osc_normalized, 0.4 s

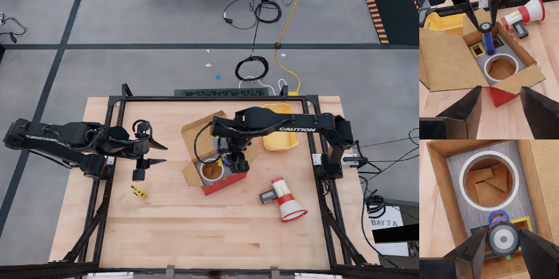R 16 -53 193, -5 26 -96, 98 17 -1, 30. L -14 160 278, 7 -81 -59, -99 2 -15, 33. Camera -299 -2 1032, 41 2 -91, 0 -100 -2

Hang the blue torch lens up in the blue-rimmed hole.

[0.004, -0.004, -0.018, -0.005, -0.017, 0.007, 1.00, 0.034, 0.005, 0.008, 0.050, 0.135, 0.038, 0.17]
